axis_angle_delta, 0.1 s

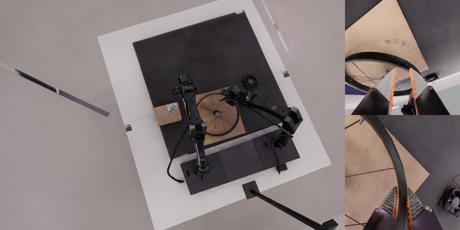R 412 -66 105, 40 1 -92, 60 -75 26, 14. L 479 165 130, -5 -42 -91, 82 -53 20, 22. Camera 196 416 1303, 18 -6 -98, -33 -94 0

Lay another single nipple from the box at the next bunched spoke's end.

right position: 0.1 0.2 0.1; rotation: 0.92 0.04 0.40 0.3; gripper: 0.9
left position: 1.1 3.8 4.6; rotation: 0.24 -0.52 0.82 10.9; gripper: 2.3
